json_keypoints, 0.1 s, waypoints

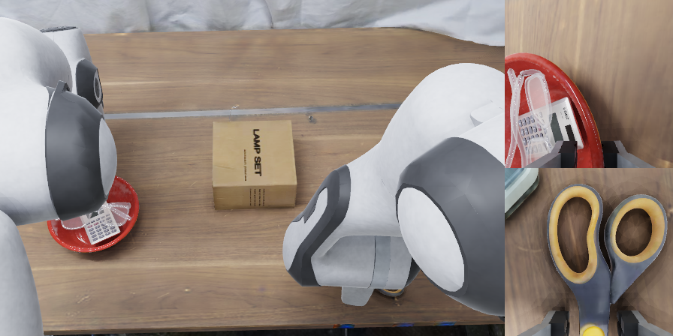R 408 -150 15, 0 0 -100, -98 21 0, 36. L 574 317 49, -43 -4 -90, 90 8 -43, 17. Camera 11 43 874, 57 -2 -82, -4 -100 0
{"right": {"points": [408.9, -149.6, 134.8, 435.6, -155.5, 14.6, 381.0, -143.7, 14.9]}, "left": {"points": [625.6, 322.3, 157.4, 591.0, 318.7, 41.1, 557.6, 315.8, 57.1]}}

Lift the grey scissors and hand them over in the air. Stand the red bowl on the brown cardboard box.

{"right": {"points": [409.7, -149.5, 134.9, 429.7, -153.7, 14.8, 388.5, -144.9, 15.0]}, "left": {"points": [630.4, 318.5, 149.4, 589.8, 314.7, 35.9, 569.4, 313.1, 45.6]}}
